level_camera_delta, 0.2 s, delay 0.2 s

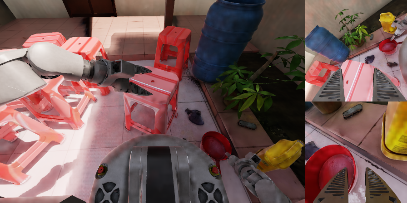R 507 843 227, 28 82 49, 64 22 -73, 51. L -15 359 402, 69 58 43, 3 57 -82, 90. Base. Head 0 50. Camera 881, 0 77 64, 100 0 0

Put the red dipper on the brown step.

R510528520500500500501 L500500500500500500499 B500500500
